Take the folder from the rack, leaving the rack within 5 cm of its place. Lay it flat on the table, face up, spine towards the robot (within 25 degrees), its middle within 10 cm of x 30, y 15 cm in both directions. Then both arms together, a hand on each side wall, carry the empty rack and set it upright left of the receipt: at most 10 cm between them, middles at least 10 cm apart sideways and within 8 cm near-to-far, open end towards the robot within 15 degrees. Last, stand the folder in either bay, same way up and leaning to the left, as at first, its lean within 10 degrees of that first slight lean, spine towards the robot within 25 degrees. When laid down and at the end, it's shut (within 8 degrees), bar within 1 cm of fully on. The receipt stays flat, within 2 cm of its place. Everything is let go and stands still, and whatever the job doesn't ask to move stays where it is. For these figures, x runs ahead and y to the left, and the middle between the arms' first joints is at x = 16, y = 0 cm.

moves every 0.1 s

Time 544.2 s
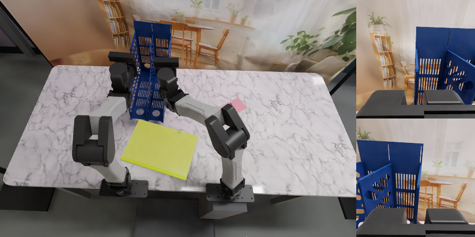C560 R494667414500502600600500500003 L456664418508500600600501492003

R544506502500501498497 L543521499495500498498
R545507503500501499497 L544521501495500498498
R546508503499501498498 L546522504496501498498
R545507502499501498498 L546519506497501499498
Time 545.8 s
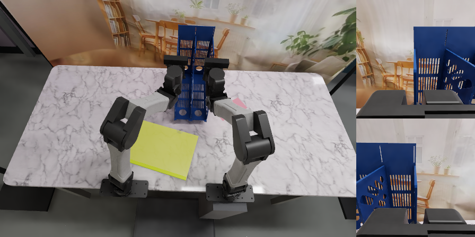C560 R541672419506502600600501494002 L502671422506500600600500494002

R510518496 L510527500497502501499
R511521497499503498499 L511531498496503501499
R509523498498502499499 L509533498495503502499
R508525498497502499499 L507535497495503502499
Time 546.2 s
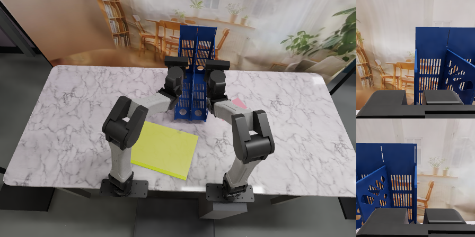C560 R543673418507500600600500493001 L504671422506498600600499494002

R508526497497502499499 L507536497494503502499
R507527497497502499499 L506538496494502502499
R507529497496502499499 L505539495494502502499
R507526497496502499499 L505538495493502503499
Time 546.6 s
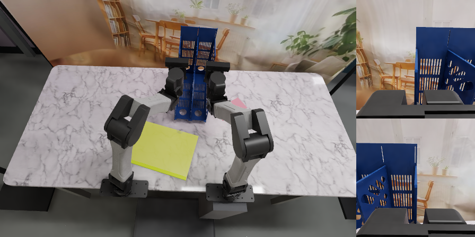C560 R543675419508499600600501492001 L504673423506497600600499494002

R507524496496502499499 L504535494493502503499
R507522496496502499499 L504533494494503503499
R507521496496502499499 L504532494494503502499
R507521496496502499499 L504532494493502503499
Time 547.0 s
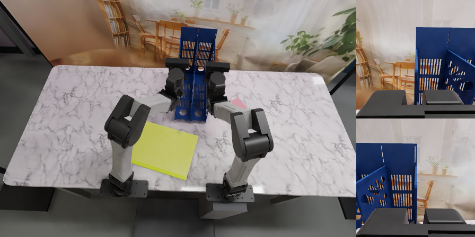C560 R543676419508499600600501492001 L504674423506497600600499494002

R507521496496502499499 L503532494493502503499
R506518497496502499499 L503529495494502502499
R505511499 L502521496496502501499
R503502500 L502511498
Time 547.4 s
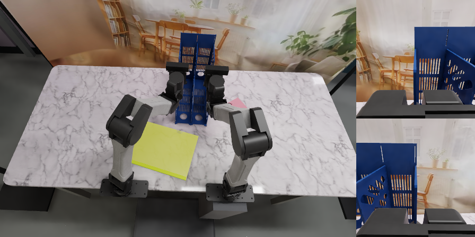C560 R544682417508504600600500492001 L505680422507502600600500493002

R502496500 L502505499
R502496500 L501504499
R502496501 L501504499
R502497500 L501504499
R501496500 L501504499
R501497500 L501504499
R501496500 L501504499
R501497500 L501503500
R501497500 L501503500
R501497500 L501503500
R501497500 L501503500
R501497501 L501503500
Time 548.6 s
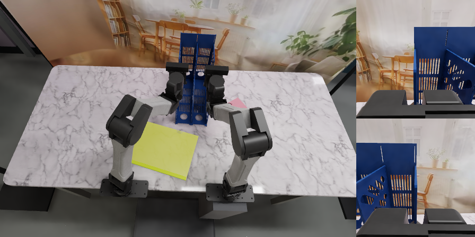C560 R544682417508504600600499492001 L505680421508502600600500492002

R501497500 L501503500
R501497500 L501503500
R501497500 L501503500
R500497501 L501503500
R500497501 L501503499
R500497501501500500530 L501503499499500501530
R500497501501500500530 L501502500499500501530
R500497500501500500524 L500502500499499501523
R499497500 L496499501
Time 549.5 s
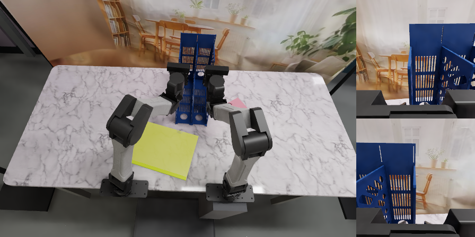C560 R544682417509504600600499491032 L507682421511503599599501489032

R499497501 L494498501501497500500
R498498501 L494497501501497500500
R498498500 L495497501501497500500
R498498488 L495497488
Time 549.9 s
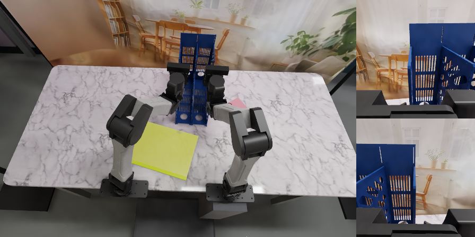C560 R544681417509503600600499491031 L507682421511503599599501489032

R498499475 L494497475
R495503462497498498500 L489496463498500498500
R491510457494497496500 L484481460499501494500
R487516456491495495500 L480469462500502490500
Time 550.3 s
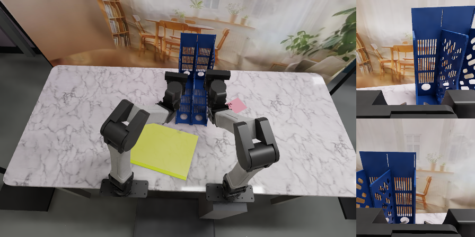C560 R543677407507502600600498493031 L502687409510510599599502489032

R485521460488494493500 L476469467499504486500
R484522464487493491500 L473477470495506485500
R483521469488493491500 L472483474494507484500
R483521469487492490500 L474482474494509482505
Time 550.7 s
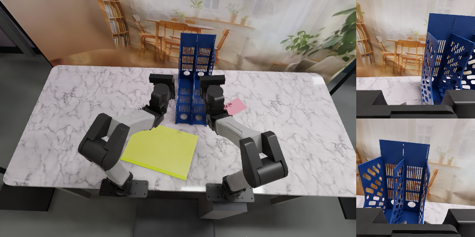C560 R538679398501512599600492500031 L493684400513517598599493488032

R483523467486492490500 L477482472494511482505
R484522468487492490500 L479483472494511482500
R484521469488491490500 L481483471494512482500
R484523468487491490500 L482485468493512482500
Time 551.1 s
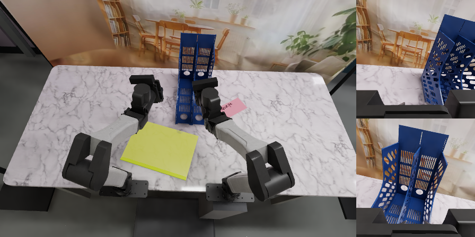C560 R532682389493525597598484511031 L481683392521525595596478485037

R484523469487492490500 L483486468493512483500
R483521469487491490500 L484485467494513482505
R484518470488492490500 L485486466494513482505
R484513473490492492500 L486488465494513482500
